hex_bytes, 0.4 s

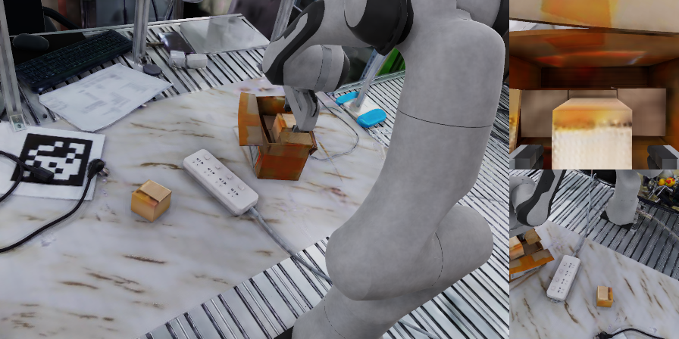R 269 682 903, 2 100 -1, -19 1 98, 75. Camera 815, 17 69 70, 97 -24 0

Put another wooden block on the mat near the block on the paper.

80380387B8068027F6056
